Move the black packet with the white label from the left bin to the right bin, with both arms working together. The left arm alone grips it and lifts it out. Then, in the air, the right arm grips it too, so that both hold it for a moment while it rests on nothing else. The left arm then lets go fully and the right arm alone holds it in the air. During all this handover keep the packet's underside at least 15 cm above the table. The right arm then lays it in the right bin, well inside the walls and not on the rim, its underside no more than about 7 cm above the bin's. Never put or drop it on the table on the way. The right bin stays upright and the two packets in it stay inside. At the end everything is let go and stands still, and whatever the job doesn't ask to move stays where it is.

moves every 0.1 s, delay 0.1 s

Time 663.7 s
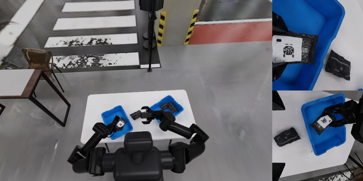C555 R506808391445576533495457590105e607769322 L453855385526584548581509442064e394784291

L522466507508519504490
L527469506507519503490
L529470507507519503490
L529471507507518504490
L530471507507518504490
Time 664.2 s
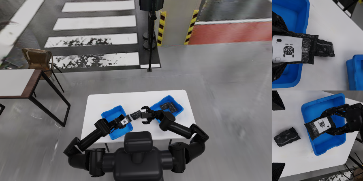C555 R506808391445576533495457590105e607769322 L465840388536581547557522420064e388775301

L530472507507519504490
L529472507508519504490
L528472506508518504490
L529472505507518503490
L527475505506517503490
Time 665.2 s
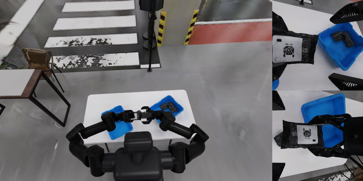C555 R506808391445576533495457590105e607769322 L488818394549578538505541409064e390762321

hold
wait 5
R495508503501500500495
R490515505503500500495
R493513502501500500495
R496510500501500500492
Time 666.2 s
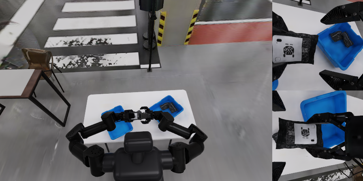C555 R504811392444575535495455589101e606771322 L488818394550578538504542409064e390762321

R495508503504501500494
R493511501503501500493
R493512501502500500495
R495510503
R496509502
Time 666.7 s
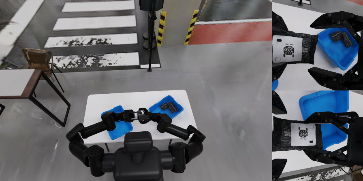C555 R501815394444573540496450587093e604773321 L488818394550578538504542409064e390762321

R496507502
R496506502
R496506503
R497506503
R498504502
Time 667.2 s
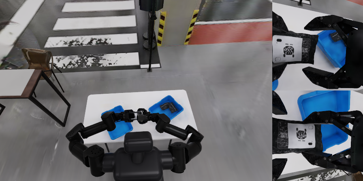C555 R499818395444573539496451587092e602775322 L488818394550578538504542409063e390762321

R499502501500500500460
R500500501500500500460
R500500500500500500460
R500500500500500500460
R501500501500500500460
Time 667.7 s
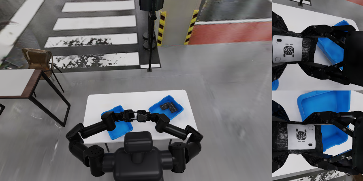C555 R498819395444573539496451587062e601775322 L488818394549578539504542409063e390762321

R501500501500500500460
R501500500500500500460
hold
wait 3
L501500500500500500535
L501500500500500500535
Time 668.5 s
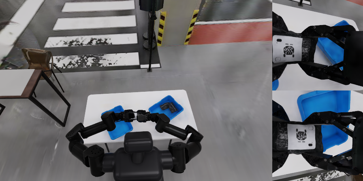C555 R499819395444573539496451587062e601775322 L488818394550578539504542409065e390762321

L500500500500500500531
L497501501500499500516
L498501501500499500505
L498501502
L499501502
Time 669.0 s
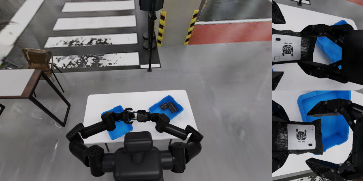C555 R499819395444573539496451587062e601775322 L489817394550578538504542409098e390762321

hold
L494491496
L488482492
R504500502 L480477490501500500506
R509500503 L476476490501500500506
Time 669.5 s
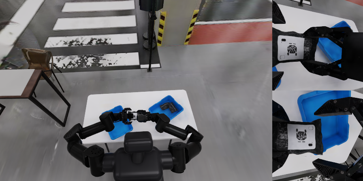C555 R499819395444573539496451587062e601775322 L486815392550578538505542409098e388760320

R510501503 L481482493500500500505
R516502504498503501490 L482486494
R523502506497504502490 L478488493
R531502510497506502490 L480491496
R533502510496508503490 L487495498
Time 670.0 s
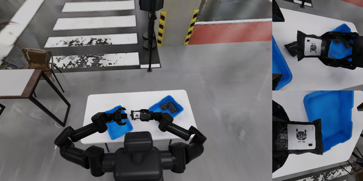C555 R507820398445573539500453588062e606773319 L474805388550578539505542410103e379752311

R533502510496508503490 L490497497
R534502510496508503490 L488498498
R534502510496508503490 L489498498
R533503510496508503490 L489498498
R532505510496508503490 L490499498
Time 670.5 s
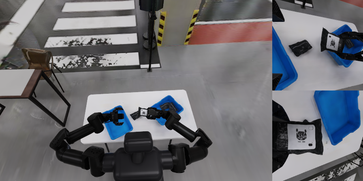C555 R522821402446574541514460591062e611770314 L469804387550577539505543410103e375748306

R533506510496508503490 L490499499
R533508509496508503490 L495500499
R533510509495508503490 L498500500
R531513509495508503490
R530514509496508503490
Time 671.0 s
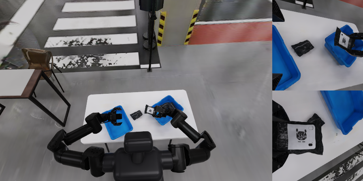C555 R539825408448574542530470590062e614769309 L465803386550577539505543410103e374746303

R529516508496508503490
R529518508495508503490
R527520508495508503490
R525521507495508503490
R522521505495508504490
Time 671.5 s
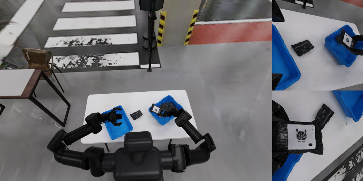C555 R553834413451575543544479587062e614770308 L465803386550578539505542410103e374746303

R518518505495508504490
R511511503497505502490
R507507502498505502490
R506507502497506503490
R507510501495507503490
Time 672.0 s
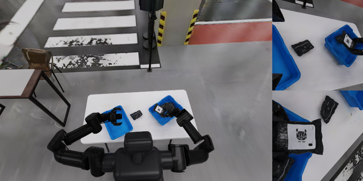C555 R560840415452576544555487583062e612772308 L465803386550578539505542410103e374746303

R507508502496507503490
R504503503498505502490
R504503502498504502490
R503505502497504502490
R505506502497505502490
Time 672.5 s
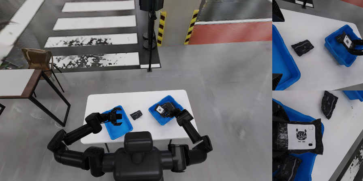C555 R563844415453577543563495577062e610774308 L465803386550578539505542410103e374746303

R502502502499503501490
R503503502499503501490
R503505501498504502490
R503504501498504502490
R501501501
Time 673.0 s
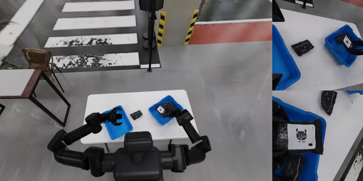C555 R564846416454577544568499573062e609776309 L465803386550578539505542410103e374746303

hold
hold
hold
R502509500497500498490
R504519500494499496490
R503527500492499494490
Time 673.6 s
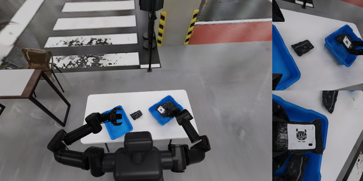C555 R565849416456580542569500572062e608776310 L465803386550578539505542410103e374746303

R503530500491499492490
R500518500495499495490
R499513501
R501517501499500499490
R500514499
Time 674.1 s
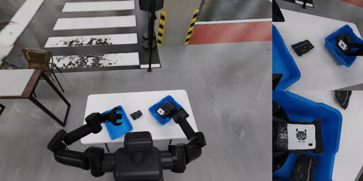C555 R567860416463586535569500573062e603777317 L465803386550578539505542410103e374746303

R499509500
R500508501
R499511500
R499511500
R500507500
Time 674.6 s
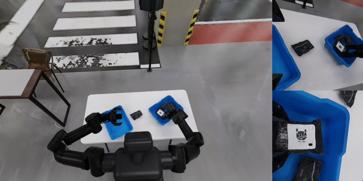C555 R567866416463587534569501573062e600779318 L465803386550578539505542410103e374746303

R500505500
R500506501
R499508500
R499505500
R500504501
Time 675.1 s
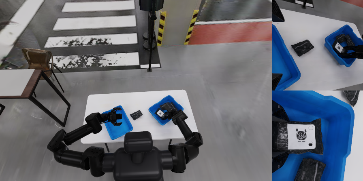C555 R567869416463587534569501573062e599780318 L465803386550578539505542410103e374746303

R500505501
R499504500
hold
hold
hold
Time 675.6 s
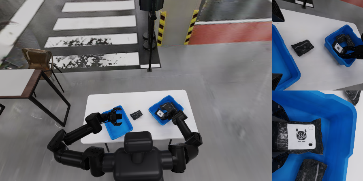C555 R567870416463587534569501573062e598780319 L465803386550578539505542410103e374746303

R500500501500499500526
R500500501500499500526
R500499500500500500522
R499500499500500500509
hold
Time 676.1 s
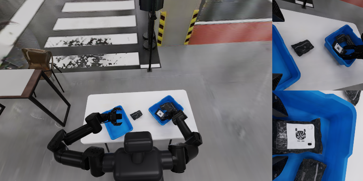C555 R567870417463587534568501573085e598780319 L465803386550578539505542410103e374746303

hold
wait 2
R501489500
R501478500501500501500
R501462501505500504500
R502454498507500507500
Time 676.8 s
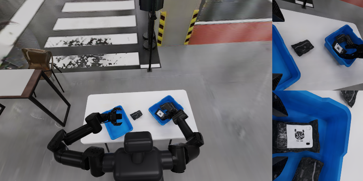C555 R567864416462586535568501573086e602778316 L465803386550578539505542410103e374746303

R509451493509500508512
R512450489510500509512
R514460486508500507516
R514469486506500505511
R508485492503500503506
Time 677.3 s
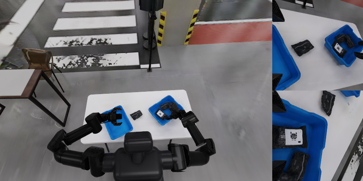C555 R571841412450573546568501573100e614772303 L465803386550578539505542410103e374746303

R504496498
hold
hold
hold
hold
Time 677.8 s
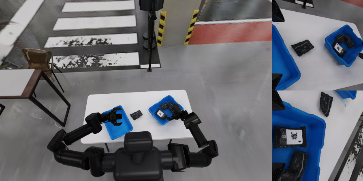C555 R573839411449572547568501573105e616771300 L465803386550578539505542410103e374746303

hold
hold
hold
hold
hold
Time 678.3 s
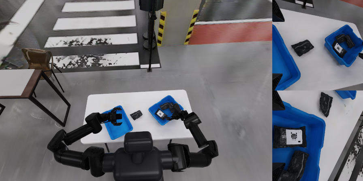C555 R573839411449572547568501573105e616771300 L465803386550578539505542410103e374746303

hold
hold
hold
hold
hold
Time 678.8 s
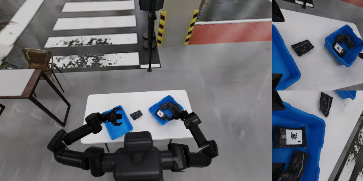C555 R573839411449572547568501573105e616771300 L465803386550578539505542410103e374746303

done
